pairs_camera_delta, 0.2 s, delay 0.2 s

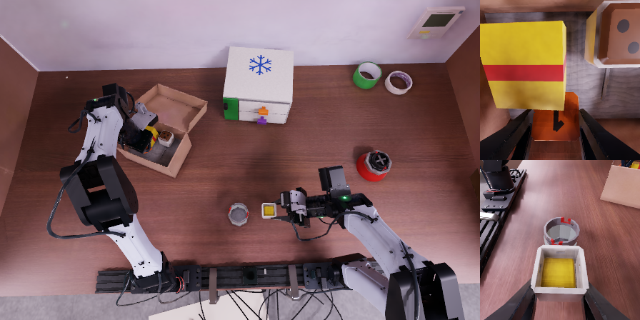R 100 144 786, -89 18 42, -2 -94 35, 40. L -315 -45 894, 3 32 95, 92 36 -15, 39. Camera 894, 0 -36 -93

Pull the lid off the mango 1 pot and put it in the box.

R: position x=+0 y=+0 z=+0 rotation rx=+0.0 ry=+0.0 rz=-0.1 grip=-19 | L: position x=-4 y=+9 z=+3 rotation rx=-1.5 ry=-0.6 rz=-0.3 grip=-14
